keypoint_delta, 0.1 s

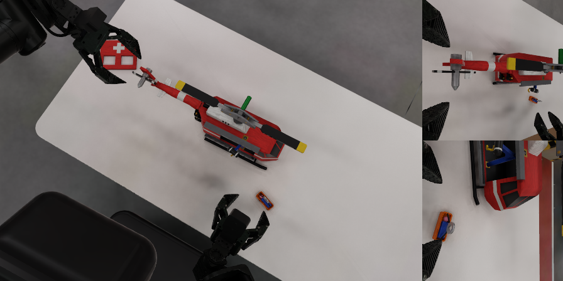R 110 1112 127, 45 62 64, 83 -3 -56, 77. L -202 1001 460, 64 70 -33, -46 0 -89, 76. Camera 1179, 0 97 26, 100 0 0

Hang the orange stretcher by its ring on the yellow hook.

R500507499511500501508503482 L500500500498500496502500505
